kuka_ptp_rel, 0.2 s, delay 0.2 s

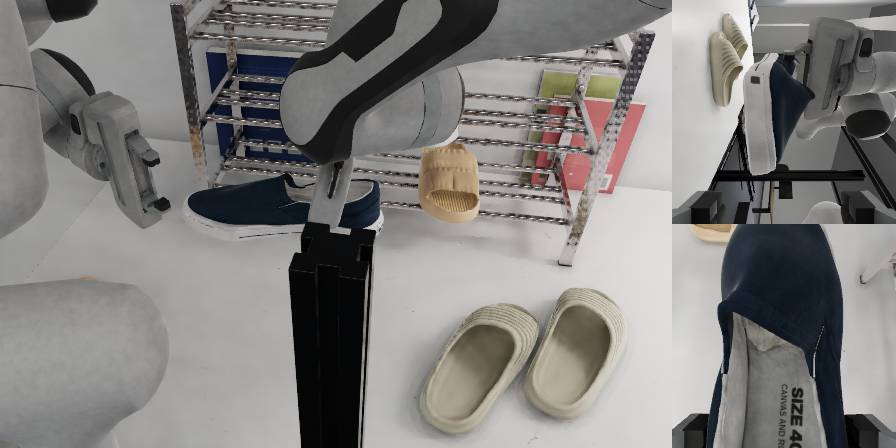R joints 39 7 8 -131 12 147 -11, 378 115 239, 3 22 -98, 100 4 4, 69. L joints 17 33 12 -110 -39 56 118, 390 355 229, -53 -85 0, 0 0 100, 66. Camera -225 4 704, 76 12 -64, 16 -99 0

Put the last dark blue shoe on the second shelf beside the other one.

R: PTP_REL {A1 -0.08, A2 0.73, A3 0.18, A4 1.35, A5 -0.07, A6 -0.87, A7 -1.17}
R: GRIP(28.0)
L: GRIP(65.5)
